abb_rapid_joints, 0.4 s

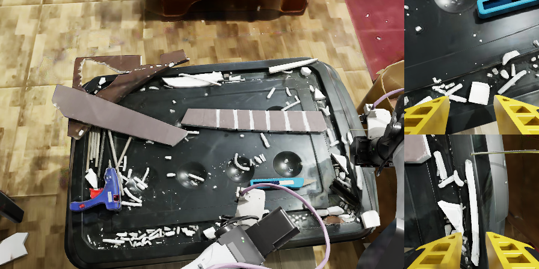R joints -22 113 93 -54 -6 -21, 412 -347 70, 29 -1 -96, -1 -100 1, 23. L joints -55 93 61 -40 -20 -43, 242 -56 48, 45 -5 -89, -14 -99 -2, 45. Camera 71 17 866, 44 2 -90, 2 -100 -2
T_ROB_R: MoveAbsJ [-22.5,112.7,93.2,-54.3,-5.6,-21.2], vmax, fine, tool0;
T_ROB_R: g_MoveTo 23.5;
T_ROB_L: MoveAbsJ [-55.5,92.7,60.8,-39.7,-20.2,-43.5], vmax, fine, tool0;
T_ROB_L: g_MoveTo 45.0;

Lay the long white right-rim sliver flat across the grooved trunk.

T_ROB_R: MoveAbsJ [-22.5,112.8,92.9,-52.3,-7.2,-21.4], vmax, fine, tool0;
T_ROB_R: g_MoveTo 23.1;
T_ROB_L: MoveAbsJ [-55.8,92.6,61.9,-39.2,-21.4,-43.6], vmax, fine, tool0;
T_ROB_L: g_MoveTo 44.1;
